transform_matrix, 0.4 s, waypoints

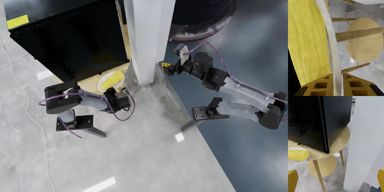R 236 -153 270, 69 67 -28, 70 -71 0, 93. L 184 177 23, 81 9 -58, -54 -27 -80, 7. Camera -197 2 978, 33 -2 -95, -7 -100 -1
right matrix: 0.197 0.700 0.686 0.236 0.198 -0.714 0.672 -0.153 0.960 0.003 -0.279 0.270; gripper: 0.093
left matrix: 0.233 -0.537 0.811 0.184 -0.957 -0.273 0.093 0.177 0.172 -0.798 -0.578 0.023; gripper: 0.007

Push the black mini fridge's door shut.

right matrix: 0.197 0.699 0.687 0.236 0.197 -0.715 0.671 -0.153 0.960 0.003 -0.279 0.270
left matrix: 0.242 -0.507 0.828 0.187 -0.966 -0.202 0.159 0.199 0.087 -0.838 -0.538 0.017; gripper: 0.000
